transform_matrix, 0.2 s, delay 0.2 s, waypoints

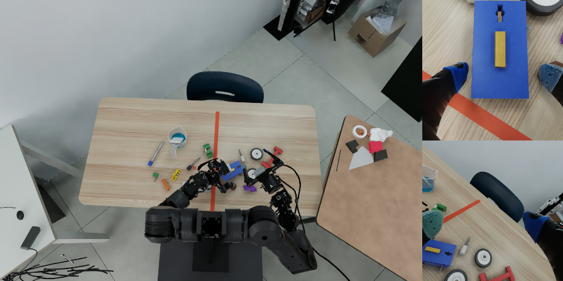R 267 -169 285, 87 47 -15, 48 -77 41, 92. L 260 -69 31, 33 -63 -71, -89 -46 0, 83. Camera -41 -6 1324, 35 1 -94, 2 -100 -1
right matrix: -0.074 0.484 0.872 0.267 0.429 -0.774 0.466 -0.169 0.900 0.409 -0.150 0.285; gripper: 0.092
left matrix: 0.328 -0.885 0.329 0.260 -0.626 -0.465 -0.626 -0.069 0.707 -0.001 -0.707 0.031; gripper: 0.083

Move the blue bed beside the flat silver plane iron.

left matrix: 0.332 -0.881 0.338 0.263 -0.619 -0.474 -0.627 -0.067 0.712 -0.001 -0.702 0.031; gripper: 0.078
